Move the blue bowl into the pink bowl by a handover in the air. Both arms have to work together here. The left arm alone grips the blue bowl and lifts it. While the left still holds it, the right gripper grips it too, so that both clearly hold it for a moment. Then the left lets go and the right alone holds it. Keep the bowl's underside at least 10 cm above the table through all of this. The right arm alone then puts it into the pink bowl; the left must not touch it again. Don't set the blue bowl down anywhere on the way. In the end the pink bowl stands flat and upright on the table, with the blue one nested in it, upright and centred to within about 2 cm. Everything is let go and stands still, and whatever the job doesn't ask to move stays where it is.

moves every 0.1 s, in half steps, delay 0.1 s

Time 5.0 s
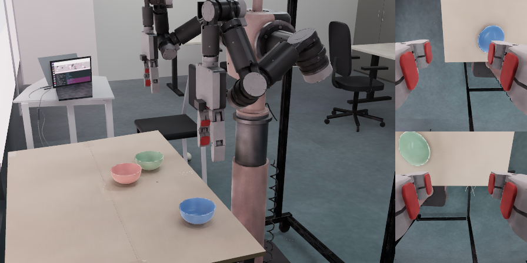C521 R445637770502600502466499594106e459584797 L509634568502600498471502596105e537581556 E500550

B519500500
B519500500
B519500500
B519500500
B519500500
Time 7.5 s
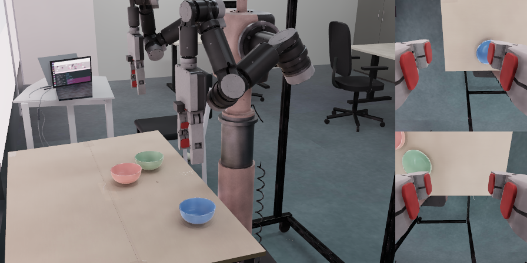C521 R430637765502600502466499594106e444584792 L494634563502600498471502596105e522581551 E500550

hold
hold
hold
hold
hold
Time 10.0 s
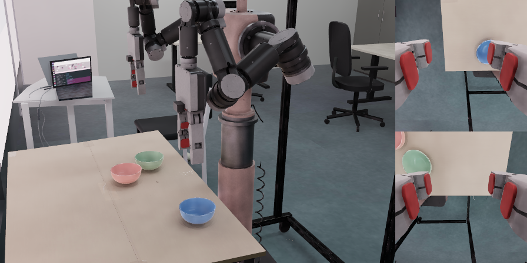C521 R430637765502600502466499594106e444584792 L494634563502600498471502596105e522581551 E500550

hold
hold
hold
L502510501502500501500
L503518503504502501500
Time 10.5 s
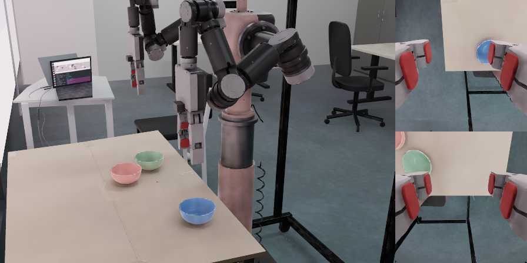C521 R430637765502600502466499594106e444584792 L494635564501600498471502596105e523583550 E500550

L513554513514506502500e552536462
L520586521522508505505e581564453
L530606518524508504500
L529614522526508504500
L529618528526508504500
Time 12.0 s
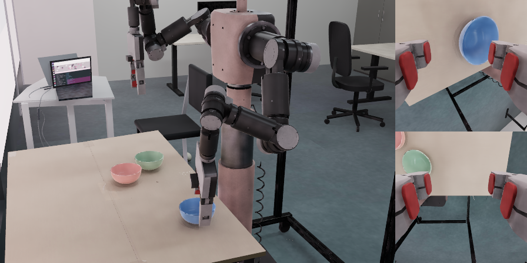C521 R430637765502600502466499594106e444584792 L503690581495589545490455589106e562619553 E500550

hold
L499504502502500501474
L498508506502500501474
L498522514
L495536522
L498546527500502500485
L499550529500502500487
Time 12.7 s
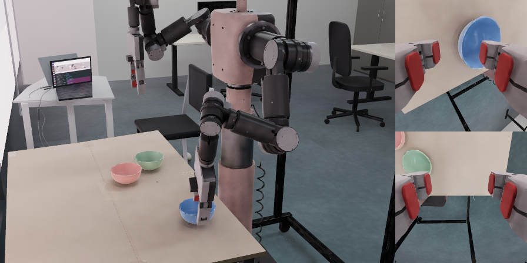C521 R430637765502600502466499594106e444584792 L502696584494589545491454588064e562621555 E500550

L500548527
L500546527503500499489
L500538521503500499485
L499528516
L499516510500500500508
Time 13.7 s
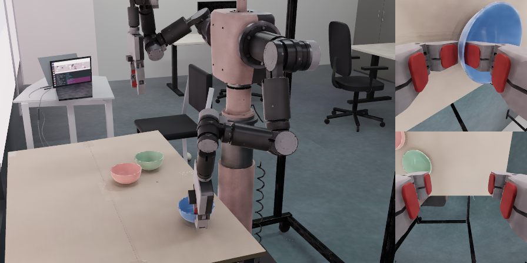C521 R430637765502600502466499594106e444584792 L501709591495589546491453588009e564625561 E500550

hold
hold
L502500501500500500506
L500500500
hold
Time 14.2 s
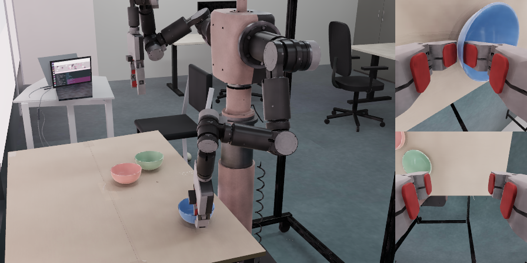C521 R430637765502600502466499594106e444584792 L502710591495589546491453588010e564625561 E500550

hold
R501500492 L502492501
R504500482498500499500 L502486501
R512504445492500498500e496488507 L497456503498496499500
R518508413487502496500e496486501 L496428507
R521508404487502496500 L483416520499496502500
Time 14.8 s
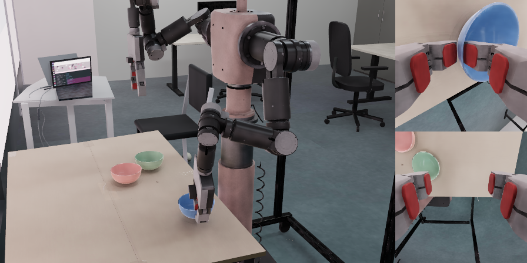C521 R432638756503600497467504594106e444583791 L502703593495589546489454588010e563625561 E500550

R525510392485502495500 L478416529497494501500
R526512387483502494500 L464422541497494501500
R528512387485502495500 L458432552499494502500
R528514387485502495500 L449444561499496502500
R528516383483500494500 L446454569500496500500
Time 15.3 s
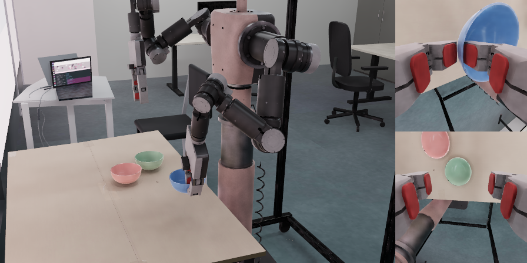C521 R438641726507598482469520593106e444587781 L493683603492589544483455588010e553623562 E500550

R529516387483500494500 L443466572500494500500
R528518389485502495500 L442476574497496501500
R530522390485502495500 L444482574497496501500
R532524390485502495500 L442486576500496500500
R531530394485502493500 L442490576500496500500
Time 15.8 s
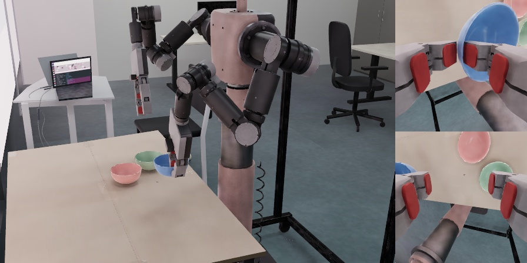C521 R445646695511593466472536589106e448593769 L478676621490590542478457588010e536621571 E500550

R529532398485502493500 L445494570498494499500e455488555
R524532421489500496500 L456496557e466490546
R520528446490500497500 L467498542500498500500
R512518470 L479500525
R506510487 L492500512
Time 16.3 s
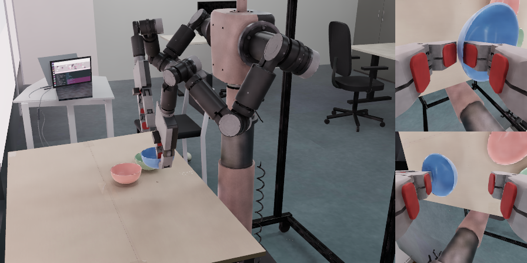C521 R451653674514589456475546585106e453601763 L467675636488590541475457587010e527618581 E500550

R502504494 L499498504
hold
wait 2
R503504499500500500472
R506506496500500500472
R511522487
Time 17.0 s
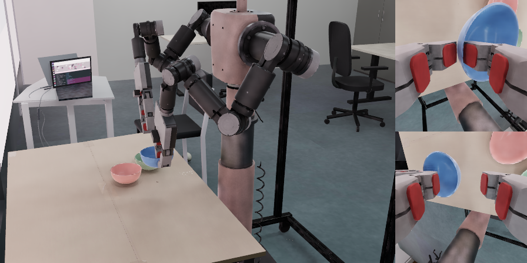C521 R452655673514588456475547585076e454602762 L466675637488590541475457587010e526617582 E500550

R515536480
R516546478500500500485
R514550475498500499487
R512550477499500497492
R512550477501498498491
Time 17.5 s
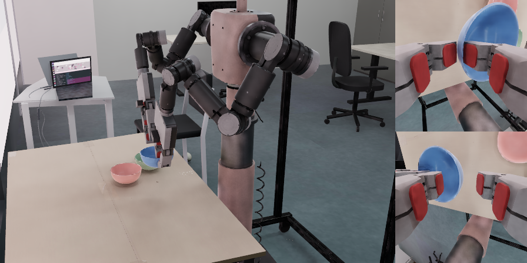C521 R455665667514588455475548584061e458607761 L466675637488590541475457587010e526617582 E500550

R508538482500500500494
R507530485500500500494e521518486
R505518491500500500505e520512485
R506506496
R501504498501500498464
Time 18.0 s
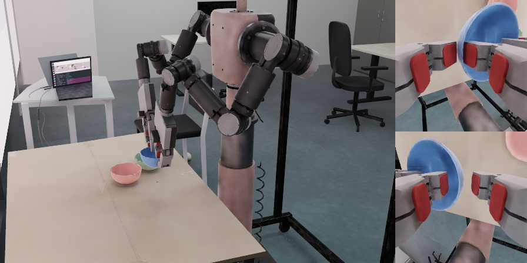C521 R457673663515588455475547584046e462611758 L466675637488590541475457587010e526617582 E500550

R501502498501500498466
hold
hold
Re508506494
Re508506494
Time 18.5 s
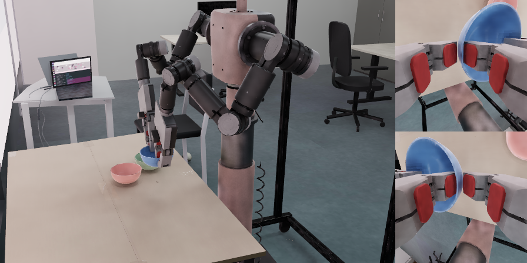C521 R457674662515588455475547584011e462611758 L466675637488590541475457587010e526617582 E500550

hold
hold
hold
hold
hold
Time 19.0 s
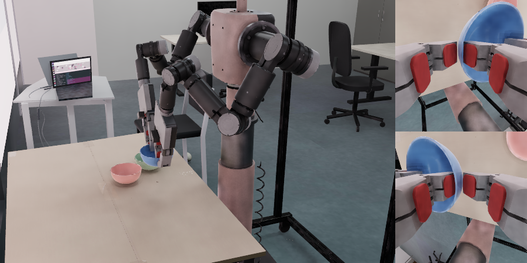C521 R457674662516588455475548584011e463611757 L466675637488590541475457587010e526617582 E500550

hold
hold
hold
hold
hold
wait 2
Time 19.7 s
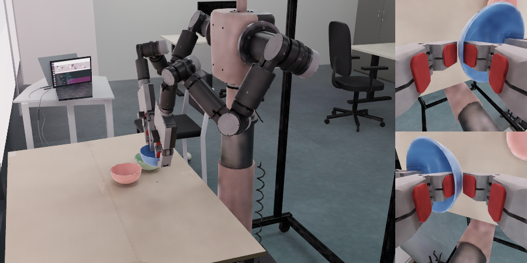C521 R457674662516588455475548584011e463611757 L466675637488590541475457587010e526617582 E500550

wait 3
L500500500500500500522
L500500500500500500522
L500498500500500500514
L500498500500500500511
L499494496500500500505
L502488492500500500509
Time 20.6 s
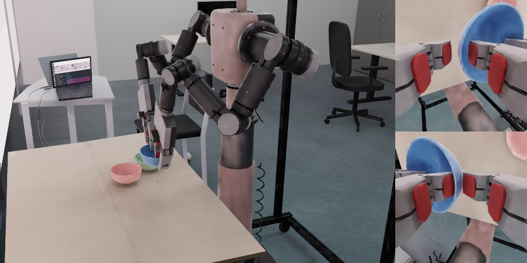C521 R457674662516588455475548584011e463611757 L466675637488590541475457587039e526617582 E500550

L506464481500500500525
L508444469500500500526
R494500506 L510436457499498502540
R487500513 L514436446499498502540
R460502538497502501500 L516442440499500502518
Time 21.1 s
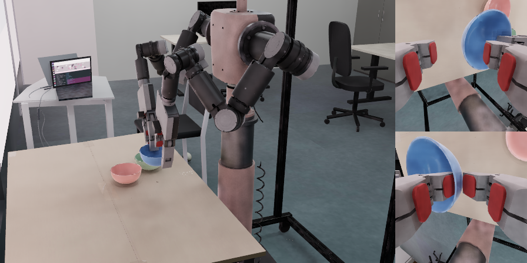C521 R456674663516588455475548584011e463611759 L468663630488590541475457587096e523613579 E500550

R437502557497504501500 L516450438
R421504573498506499500 L514464446
R418504576496506499500 L509478459
R412510583498506499500 L506490475
R415514579498506499500 L501496490
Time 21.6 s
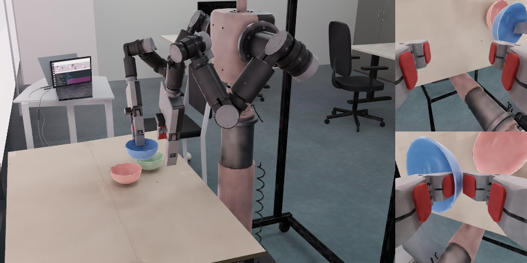C521 R439674680514587452478550584011e458612771 L472653616488590541475457587106e522608572 E500550

R419528574496506499500 L501498496
R428544567497506501500
R457550543
R478554522498504499500
R493536508
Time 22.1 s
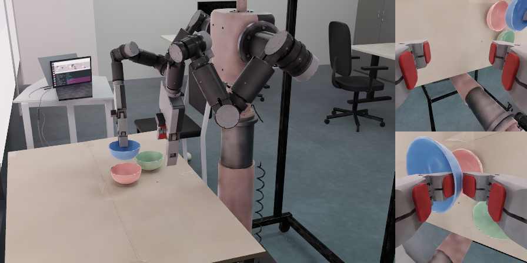C521 R421684695512585449481552583011e456610782 L472653615487590541475457587106e522607571 E500550

R499516504
R501506503
hold
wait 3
R501504498
R501506496
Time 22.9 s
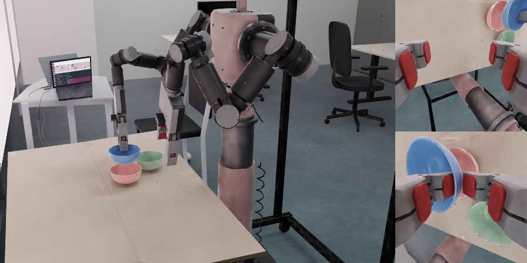C521 R421688696512585449482553583011e457612783 L472653615487590541475457587106e522607571 E500550

R501520496498500499500
R504534495
R505542497497502497500
R503544499
R502536501
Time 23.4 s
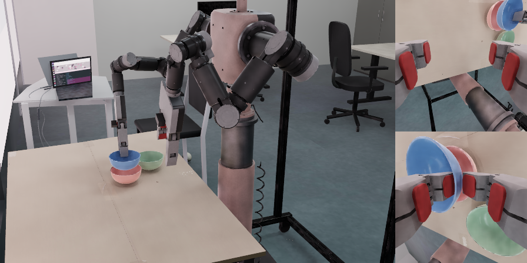C521 R421695695512584447483554582011e459613782 L472653615487590541475457587106e522607571 E500550

R502526501498500499500
R502516501
R500506500
hold
Re496496511
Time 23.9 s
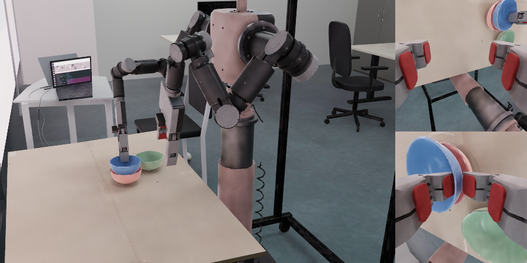C521 R421700695513583446484555582011e460614782 L472653615487590541475457587106e522607571 E500550

Re496498511
hold
hold
hold
R501496503500500500517
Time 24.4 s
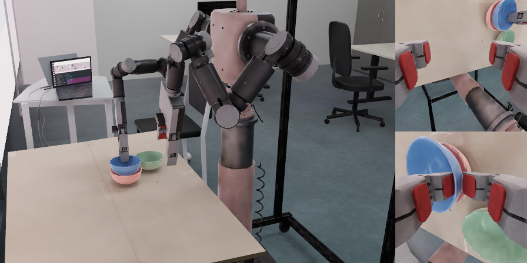C521 R422700695513583446484555582011e459614783 L472653615487590541475457587106e522607571 E500550

R500492506500500500517
R498492506500500500512
R498494506500500500508
R499490504500500500505
R499486504500500500508
